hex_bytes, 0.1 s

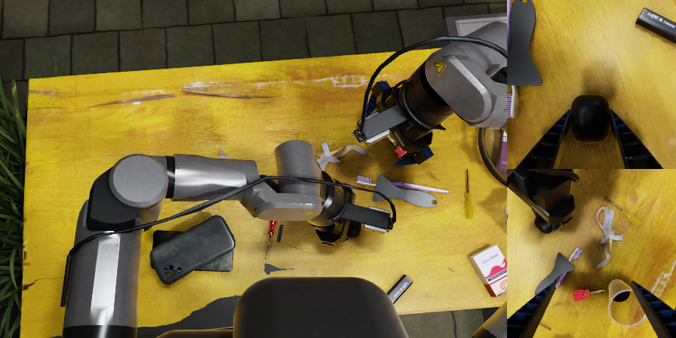R 250 854 284, -18 98 -10, -46 0 89, 100. L 198 987 135, 48 86 -13, -26 0 -97, 49. Camera 1005, 0 97 25, 100 0 0

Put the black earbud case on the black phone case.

80080080080080080000F80B8017E6800800800EF5
